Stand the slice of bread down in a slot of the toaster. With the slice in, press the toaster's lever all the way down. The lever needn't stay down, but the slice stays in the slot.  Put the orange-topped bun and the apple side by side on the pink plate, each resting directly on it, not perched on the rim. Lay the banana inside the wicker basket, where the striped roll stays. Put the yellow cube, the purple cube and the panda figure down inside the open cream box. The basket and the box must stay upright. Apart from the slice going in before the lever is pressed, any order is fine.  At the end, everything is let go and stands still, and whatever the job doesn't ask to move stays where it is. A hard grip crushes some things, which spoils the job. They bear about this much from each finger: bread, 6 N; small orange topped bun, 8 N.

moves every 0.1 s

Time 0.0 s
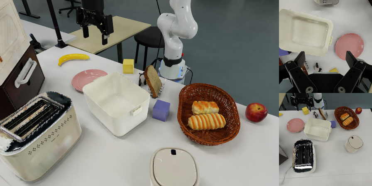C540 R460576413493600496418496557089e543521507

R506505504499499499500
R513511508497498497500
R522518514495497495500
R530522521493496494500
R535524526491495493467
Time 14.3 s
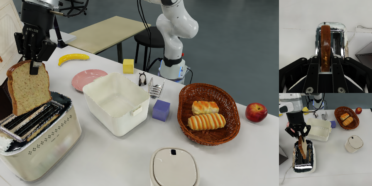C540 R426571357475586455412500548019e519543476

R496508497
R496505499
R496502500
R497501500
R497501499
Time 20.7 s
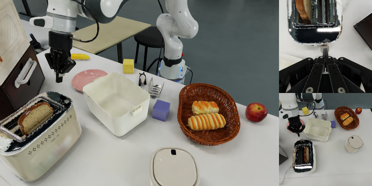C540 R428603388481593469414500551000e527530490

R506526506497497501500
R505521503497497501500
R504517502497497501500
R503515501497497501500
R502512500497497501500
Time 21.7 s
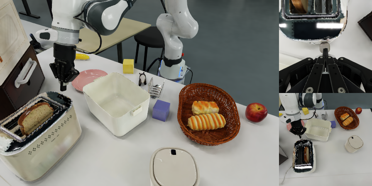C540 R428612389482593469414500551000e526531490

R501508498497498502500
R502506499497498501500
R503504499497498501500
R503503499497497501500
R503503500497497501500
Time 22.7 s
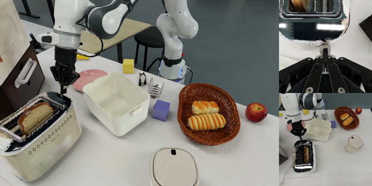C540 R428615388481592466413500549000e526531489

R502497502
R501498501
hold
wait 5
R499509500
R499516500
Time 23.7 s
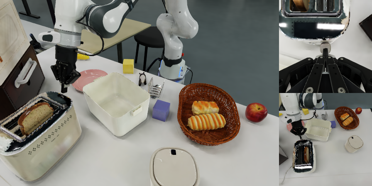C540 R428614389481592466413500549000e527530490

R499522500
R498524498
R497526498
R496527498
R496528498
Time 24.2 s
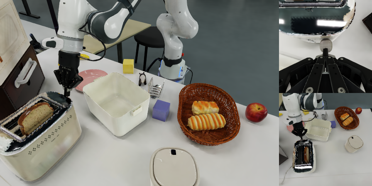C540 R429620390481592466413501549000e526531490

R497535499
R497540499
R497544500
R497547500
R498550501
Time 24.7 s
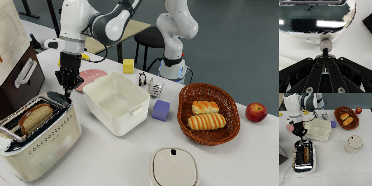C540 R429622390480591464413500549000e527530490

R498552501503500499500
R498554502503500498500
R498556502504500498500
R499558502504500498500
R499559503504500498500
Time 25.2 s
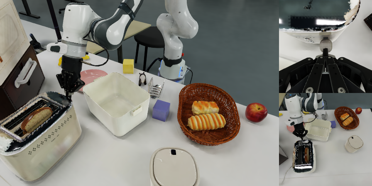C540 R429625390479590463413500549000e526531490

R499559503504500498500
R499558504504499498500
R500557504505499497500
R500557504505500497500
R500557505505500497500
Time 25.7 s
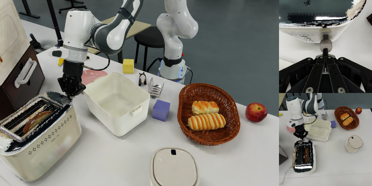C540 R429630390479590462413500549000e525532488

R500554505505500497500
R500554505505500497500
R500554505505500497500
R500553505504500498500
R500555505504500498500
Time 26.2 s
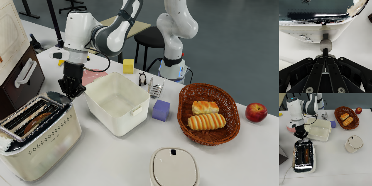C540 R430632390479590462413500549000e525532488

R500558505505500497500
R500558505505500497500
R500558505505500497500
R500558505505500497500
R500558505505500497500
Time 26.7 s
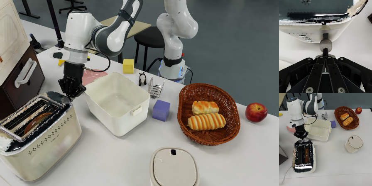C540 R429632390479590462413500549000e525532488

R500558505506500497500
R500558505506500497500
R500558505506500497500
R500558505506500497500
R500558505506500497500
R500558505506500497500
R500558505506500497500
R500558505506500497500
R500558505506500497500
R500500500500500500500
hold
R500497500
R500506500
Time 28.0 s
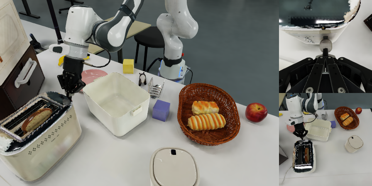C540 R429625390477588460413500549000e526530490

R500516500502500498500
R500525500503500498500
R500530500504500497500
R500532500504500497500
R500532500504500497500
R500532500504500497500
R501518501505499497500
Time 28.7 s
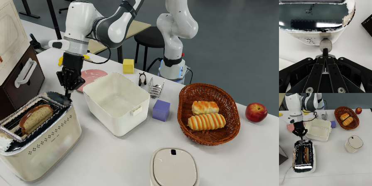C540 R429622390476588459413500549000e528529492

R502504501505498496500
R511487510507496495500
R519475518509493494500
R525472525509493495500
R528468531508493497500
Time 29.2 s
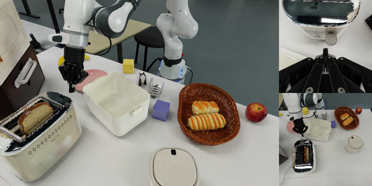C540 R434617392483591462411502545000e530527494

R531474536507494498500
R535483540507494498500
R537492543506494497540
R538496544506494497540
R539499545506494497540
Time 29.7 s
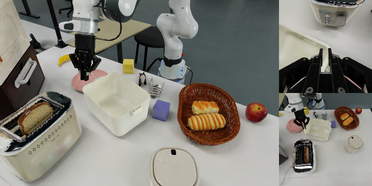C540 R447610404490593466407504538021e539522506

R539500545506494498540
R539502545506494498540
R539503544506494498528
R538504543505494497515
R538505543505494497500
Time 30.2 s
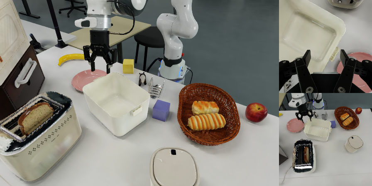C540 R461611417496595470405505531068e548519516

R538506543505494497500
R537506543505494498500
R537506543504494498500
R536506542504494498500
R536507542504494497500
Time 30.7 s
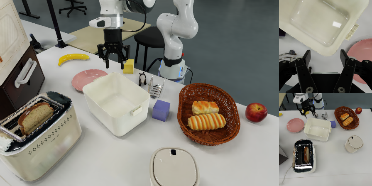C540 R475615429502596474403508524068e557518526

R536507542504494497500
R535508542504494497500
R535509542504494498500
R534511541504494498500
R534512540503494498500
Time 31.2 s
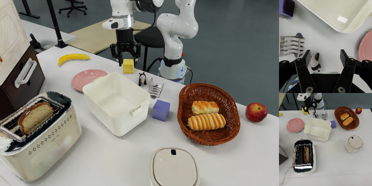C540 R489620442508597478402512517068e566520536

R532515539503494497500
R531518538503494497500
R527521534503494497500
R523522529502494498500
R518519524502495498500
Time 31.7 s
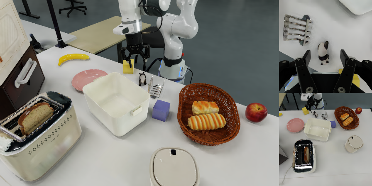C540 R500628453514597482402516510068e572523544

R512517518502496499500
R506514512501497499500
R502512508
R499510505500498500500
R498507503
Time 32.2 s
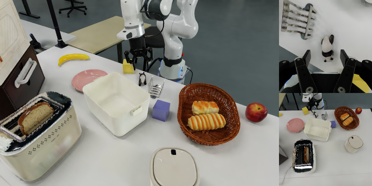C540 R504634457517597484402518507068e573524545

R497507501
R496507500
R496508499500499500500
R495509499
R495507498
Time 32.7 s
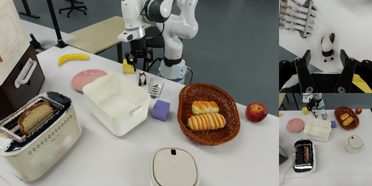C540 R505636458517597484402518506068e572523545

R495505497
R495503496
R495502496
R495501496
R495501497
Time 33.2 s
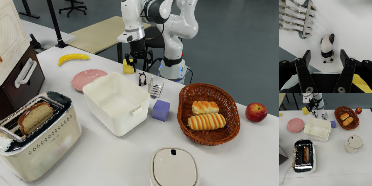C540 R505638458517597484402518506068e571523545

R495500498
R496499499
R497498499
R498498499
hold
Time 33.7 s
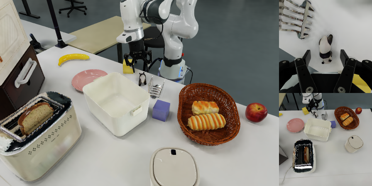C540 R503638457517597484402518506068e570523544

hold
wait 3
R502503500
R503507500
R506516500499500500500
R507522499
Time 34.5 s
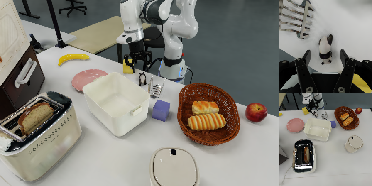C540 R504639457517597484402518505068e569522543

R507522499498500501500
R507522499
R506519499
R506515499497500499500
R505514499497500499500
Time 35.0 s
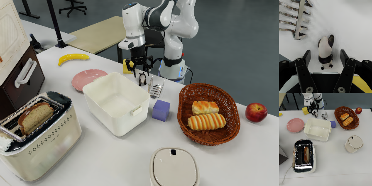C540 R505645457516598485402517505068e566521541

R505513498497500499500
R504510498497500499500
R504509498497500500500
R504509499497500500500
R504508499497500500500
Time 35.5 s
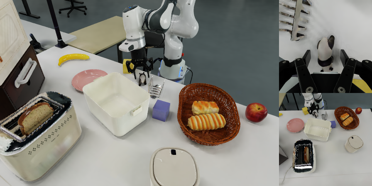C540 R505648457516598485402517505068e565521540

R504508499497500499500
R504507499497500499500
R504506499497501499500
R504506499497501500500
R504505499497500500500
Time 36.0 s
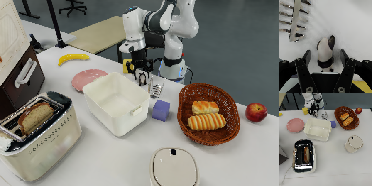C540 R506650457516597485402517505068e564520539

R504505499497500500460
R503504499497500500460
R503504499497500500460
R503504499497500499460
R503504500497500499461
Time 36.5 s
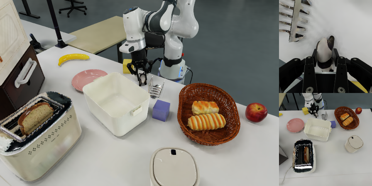C540 R506650457516597484402517505039e564520539

R503504501498500500461
R503504501499500500461
R504504502
R504504502
R504504502
R504504502
R504504502
R504504502
R504504502
R504504502
R503500502
R502496502
R500482502
R497468503
R494447503500502500490
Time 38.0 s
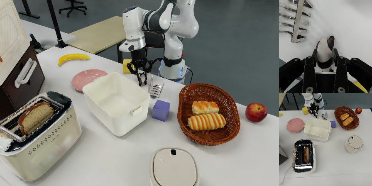C540 R506649456517597482402518505039e564521540

R489430504501503501490
R484421500503509503490
R481418496505514504490
R479425486506517504490
R476432477507518504490
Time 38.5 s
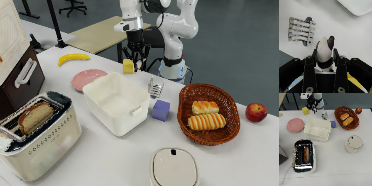C540 R500622450513597479402516515039e573524546

R475447472508517504490
R475459470508516503490
R475471468509515502490
R474478467509514501490
R474482464508514501490
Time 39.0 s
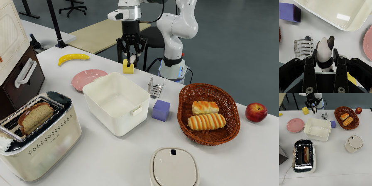C540 R494609438506598479405512530039e570521539

R474484463508514501490
R474486461507514502490
R473487459507514502490
R473489458506514503490
R472491456505515503490
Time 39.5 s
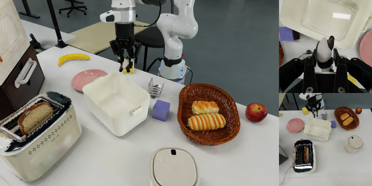C540 R487606423502598483410510543039e561518526

R472495455504515504490
R471498454504515504490
R472504455504514504490
R472508456503514504490
R474516459503514504490
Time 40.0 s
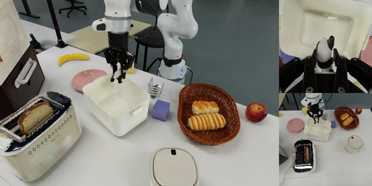C540 R480608407497599485418506556039e551519513

R475523463502515504490
R479530470502515504490
R482534476501515504490
R487536484501513504490
R490537490501512504490
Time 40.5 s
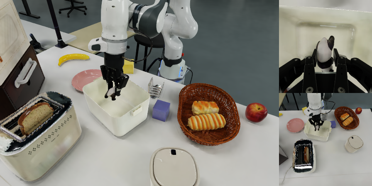C540 R474624397492599487428503569039e541522501

R493536495501509504490
R496536498501506503490
R498531499501504503490
R498527500500503502490
R498521500500503502490
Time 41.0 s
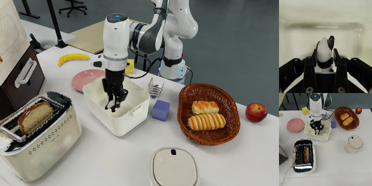C540 R474639396490599488431502572039e537525496

R498517500500502502490
R497512500501502502490
R496510500501502503490
R496507500501503503490
R496506500500503503490
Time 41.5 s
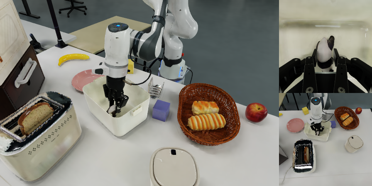C540 R474645396490599488431502572039e534526494

R497502500500503502490
R497500501500502502490
R497500501501502502490
R497500501501502502490
R497500500501502502490
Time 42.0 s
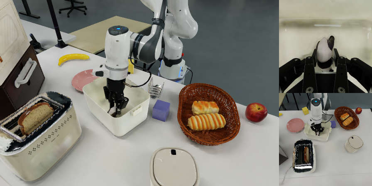C540 R474648396490599488431502572039e534527493

R496500500500502502490
R496499500500502502490
R497499500500502502490
R497500501501502502490
R497500501501502502490
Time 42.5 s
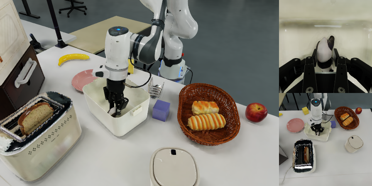C540 R474649396490599487431502572039e533527493

R497501501501502502490
R497501501501502502514
R497501501501502502514
R497501501501502502514
R497501501501503502509
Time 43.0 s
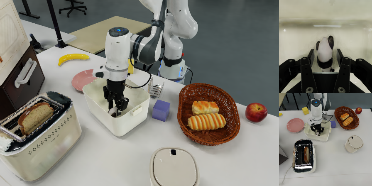C540 R473649396490599488431502572053e533527492

R498499500
R499497500
R499496500
R499496500
R499496500
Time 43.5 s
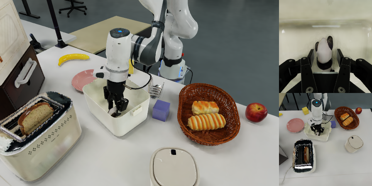C540 R473650396488599489433500574054e533527492

R500496500
R500496500
R500497500
R500497501
R501498501
hold
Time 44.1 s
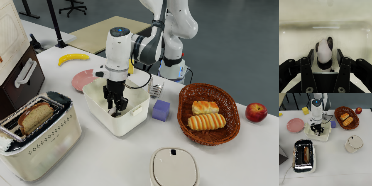C540 R473649395488598488433500574054e533527492

R501500502
R501501502
R501501502
R501501502
R501501502
R501501502
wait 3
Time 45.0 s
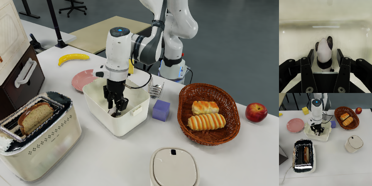C540 R473649396488599489433500574054e534527493

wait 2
R501484500500503499500
R501469500500507498500
R506449499499515497500
R512436498499521495500
R523432497498524494530
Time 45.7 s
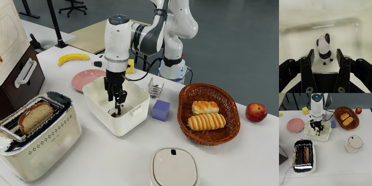C540 R474636397488599491444501583054e538524497

R531434497498526494530
R541442497499527493529
R548449497499527493516
R550461496499525493500
R548470496499522494500
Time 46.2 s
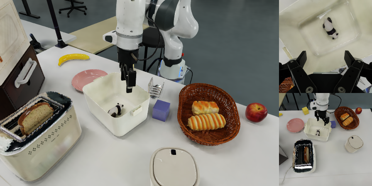C540 R487616397491599494472503596084e547521504

R547477496499521495500
R546481496500520495500
R547485496500520495500
R548488496500520495500
R549494495499520495500
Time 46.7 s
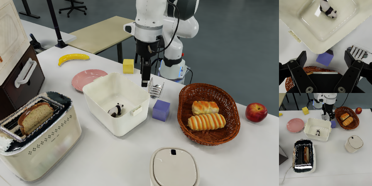C540 R506608396494600497500503600084e552519509

R550499496499520495500
R547512497500520495500
R543523499500520495500
R534535499501520495500
R526543498500520495500
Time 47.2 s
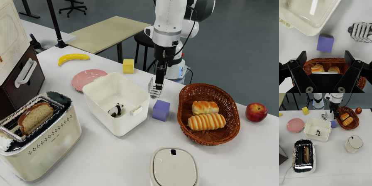C540 R522613397496600501525500597084e555519510

R516546494499517496500
R510545491498514496500
R506540490498512496500
R504534489497508496500
R504528489497505497500
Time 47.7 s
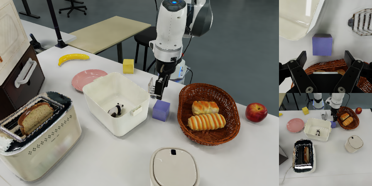C540 R524625398498600502539498592084e553520507

R503523489497503498500
R503520489497502498500
R503516489497501498500
R503515489497500498500
R503514489497500498500
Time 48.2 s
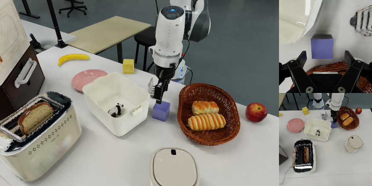C540 R524631398499600502540498591084e552520505

R503515490497500499500
R502516490497500499500
R502514490497500499500
R502511490
R502508490
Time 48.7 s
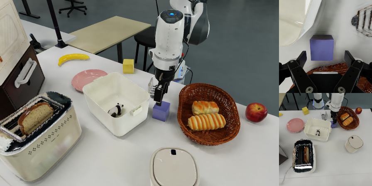C540 R525634398500600502540498591084e552520504

R502506490
R502506490
R501506492
R500505494
R499502497
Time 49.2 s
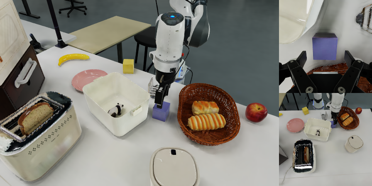C540 R525635396500600500540500592084e551521502

hold
R499498499
R500498499
R501498499
R501498499
R501498499
R500498500
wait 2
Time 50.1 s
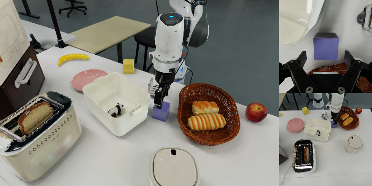C540 R525636395500600499541501591084e551521502

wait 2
R501503501
R501507501
R501515501
R501521501
R501522500
R501522500
R500519500
